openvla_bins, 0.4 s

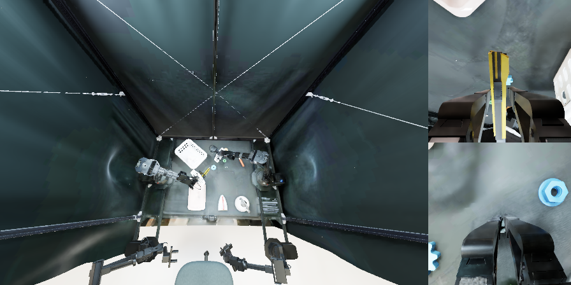R 16 143 1324, -41 19 89, 53 -75 40, 2. L -87 284 1145, 40 1 92, -70 -64 31, 20. Camera 1259, 2 -45 -89

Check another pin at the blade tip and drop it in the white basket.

129 123 118 128 127 128 0 128 128 128 128 128 128 0
